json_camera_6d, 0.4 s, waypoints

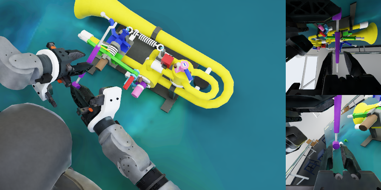R -155 -15 866, -59 -74 33, 63 -16 76, 17. L -130 -74 815, 62 -18 77, -61 -73 32, 28. Camera 949, 0 -36 -93
{"right": {"position": [-0.155, -0.015, 0.866], "rotation": [0.511, -0.655, -0.556, 0.628, -0.157, 0.762], "gripper": 0.017}, "left": {"position": [-0.130, -0.074, 0.815], "rotation": [-0.499, 0.665, 0.555, -0.609, -0.725, 0.322], "gripper": 0.028}}

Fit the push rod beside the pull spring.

{"right": {"position": [-0.155, -0.015, 0.866], "rotation": [0.511, -0.655, -0.556, 0.627, -0.158, 0.763], "gripper": 0.000}, "left": {"position": [-0.122, -0.076, 0.826], "rotation": [-0.500, 0.668, 0.551, -0.609, -0.724, 0.325], "gripper": 0.027}}
